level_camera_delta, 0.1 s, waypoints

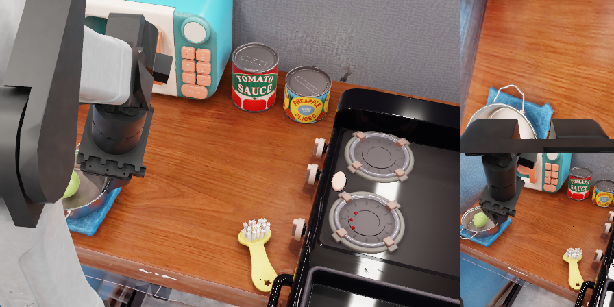R -160 626 510, -22 89 40, 96 27 -6, 5. Camera 659, 0 74 67, 100 0 0

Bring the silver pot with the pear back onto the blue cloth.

R499497502501500501495
